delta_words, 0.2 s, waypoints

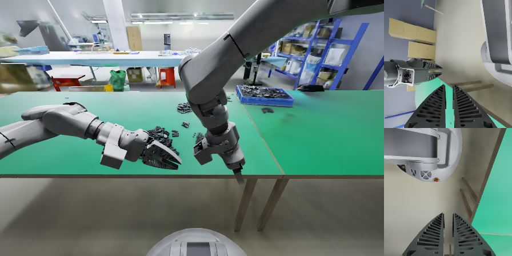R 168 443 359, 41 91 4, -8 -1 100, 20. L -53 371 363, 87 49 -2, -49 86 -10, 17. Base. Camera 593, 0 54 84, 100 0 0

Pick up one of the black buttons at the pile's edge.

R right 0 tipaway 0 open 1 L right 0 open 1 B510500502
